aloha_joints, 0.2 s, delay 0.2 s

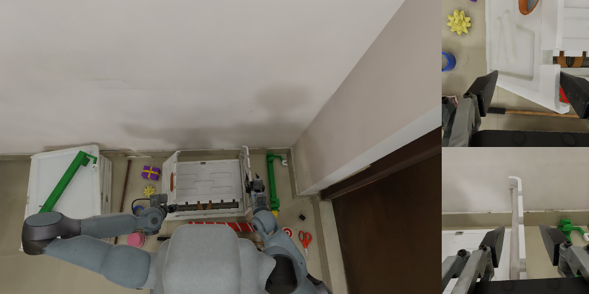R joints -92 55 15 130 37 -27 31, 411 -201 325, 84 7 -53, 8 -100 0, 45. L joints -18 -16 102 -137 -115 -3 -54, 261 220 254, 33 -7 -94, 7 -99 9, 70. Camera 65 -25 1568, 37 -1 -93, 0 -100 2
[-0.307, -0.278, 1.775, -2.390, -2.014, -0.053, -0.940, 0.69, -1.605, 0.952, 0.268, 2.269, 0.650, -0.465, 0.534, 0.44]

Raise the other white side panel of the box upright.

[-0.301, 0.185, 1.842, -2.388, -1.682, 0.084, -0.556, 0.69, -1.594, 0.929, 0.250, 2.270, 0.675, -0.452, 0.558, 0.44]
